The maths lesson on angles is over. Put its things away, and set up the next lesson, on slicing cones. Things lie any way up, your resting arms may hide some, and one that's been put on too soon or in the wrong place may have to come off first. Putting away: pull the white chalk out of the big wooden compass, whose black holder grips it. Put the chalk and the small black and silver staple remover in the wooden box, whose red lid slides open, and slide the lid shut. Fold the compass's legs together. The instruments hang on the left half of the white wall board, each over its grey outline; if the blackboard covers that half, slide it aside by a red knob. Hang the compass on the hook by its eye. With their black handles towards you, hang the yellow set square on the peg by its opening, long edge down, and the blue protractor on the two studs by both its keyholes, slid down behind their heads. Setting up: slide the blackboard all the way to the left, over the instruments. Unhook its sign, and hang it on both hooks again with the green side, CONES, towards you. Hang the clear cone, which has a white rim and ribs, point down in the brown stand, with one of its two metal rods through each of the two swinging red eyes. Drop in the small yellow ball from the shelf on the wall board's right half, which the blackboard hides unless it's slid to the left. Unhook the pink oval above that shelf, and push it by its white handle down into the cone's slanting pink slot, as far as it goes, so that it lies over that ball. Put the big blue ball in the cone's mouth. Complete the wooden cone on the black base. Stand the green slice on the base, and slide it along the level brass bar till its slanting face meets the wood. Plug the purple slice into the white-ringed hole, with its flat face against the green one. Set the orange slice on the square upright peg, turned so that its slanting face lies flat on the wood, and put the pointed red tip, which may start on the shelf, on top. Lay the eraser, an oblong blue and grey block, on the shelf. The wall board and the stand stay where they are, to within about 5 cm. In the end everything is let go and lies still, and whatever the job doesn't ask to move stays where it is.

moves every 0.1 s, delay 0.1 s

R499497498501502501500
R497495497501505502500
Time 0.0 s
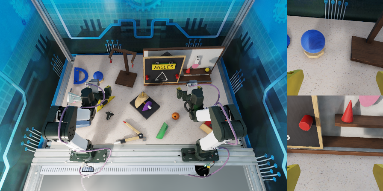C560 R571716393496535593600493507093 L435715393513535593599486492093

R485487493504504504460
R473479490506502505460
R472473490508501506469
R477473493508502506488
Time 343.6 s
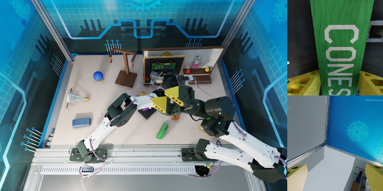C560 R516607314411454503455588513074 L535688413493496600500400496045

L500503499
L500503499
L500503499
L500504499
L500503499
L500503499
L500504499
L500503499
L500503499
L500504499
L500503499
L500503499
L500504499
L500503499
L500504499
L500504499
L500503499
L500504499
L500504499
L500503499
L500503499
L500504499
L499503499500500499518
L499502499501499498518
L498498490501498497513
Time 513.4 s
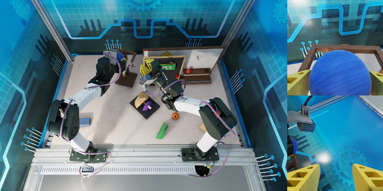C560 R502651385433459562552415501041 L465676417522523595597500478070

L507499500505502498500
L506494498505502498500
L505492497505502498500
L505491496505502498500
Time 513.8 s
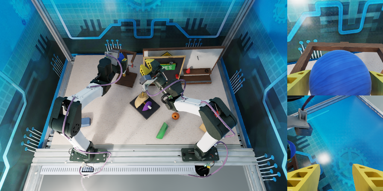C560 R502651385433459562552415501041 L466678419522522595597500477070

L505492496505502498500
L504493496504502499500
L504493496504501499500
L504493496504501499500
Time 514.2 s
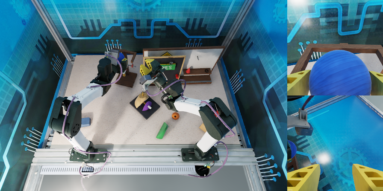C560 R502651385433459562552415501041 L466678419523521595597500477070

L504493496504501499500
L504493496504501499500
L504494496504501499500
L504494496504501498500
L503493497503501499500
L502492497503501499500
L502492497503501499500
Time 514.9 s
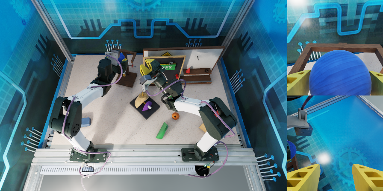C560 R502651385433459562552415501041 L466678419523521595597500476070

L502493497503501499500
L502492497503501498500
L502492497503501498500
L502493497503501498500
L502492497503501498500
L502493497503501499500
L502493497503501499500
L502493497503501499500
L502493497503501498500
L502493497503501498500
L502493498
L502492498
L502493498
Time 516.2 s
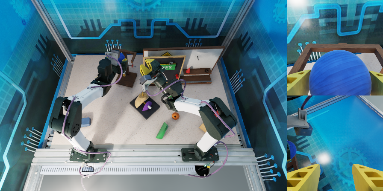C560 R502651385433459562552415501041 L466678419523520595597500476070

L502493498
L502493498
L502493498
L502493498
L502493498
L502494498
L501495498
L501496498
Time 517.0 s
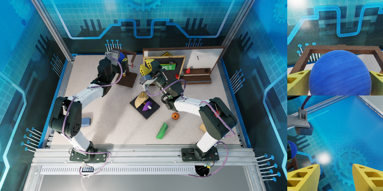C560 R502651385433459562552415501041 L467677419524519595597500476070

L500496498
L500496498
L500497498
L500496498
L500496498
L500496498
L500496498
L500496498
L500496498
L500495498
L500495499
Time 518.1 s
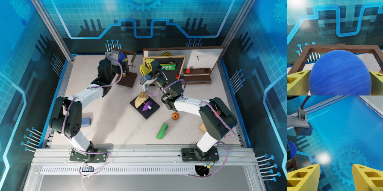C560 R502651385433459562552415501041 L467678418524519595597500475070

L500494499
L500494499
L500495499
L499495499
L501496501502500499500
L502498503503500499500
L503506505
L504514506
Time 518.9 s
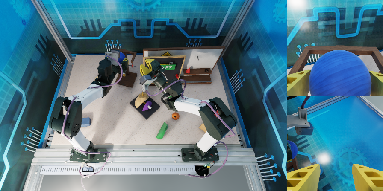C560 R502651385433459562552415501041 L467676418525517595597500475070

L504521507
L503526508
L502526507497499501500
L501522506497499501500
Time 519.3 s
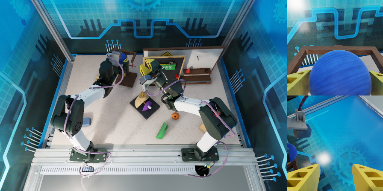C560 R502651385433459562552415501041 L468679419525515596597500474070

L501519505
L500519505497499501500
L500522504497499501500
L499523504496499501500
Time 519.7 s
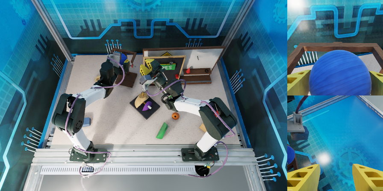C560 R502651385433459562552415501041 L469681420526515596597500474070

L499521504496499501500
L500517504497499501500
L500515504497499501500
L499515504497499501500
